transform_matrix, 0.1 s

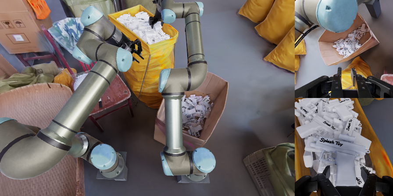R 875 -11 798, 40 17 -90, 38 -92 0, 72. L 429 82 879, 23 -51 -83, -43 71 -56, 24. Camera -189 7 1419, 57 3 -82, 4 -100 -2
right matrix: 0.830 0.384 0.404 0.875 0.343 -0.924 0.172 -0.011 0.440 -0.005 -0.898 0.798; gripper: 0.072
left matrix: -0.875 -0.428 0.225 0.429 -0.480 0.712 -0.513 0.082 0.059 -0.557 -0.828 0.879; gripper: 0.024

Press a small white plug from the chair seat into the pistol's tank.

right matrix: 0.829 0.385 0.406 0.874 0.344 -0.923 0.174 -0.012 0.442 -0.004 -0.897 0.800
left matrix: -0.875 -0.429 0.226 0.428 -0.481 0.711 -0.512 0.082 0.059 -0.557 -0.828 0.879
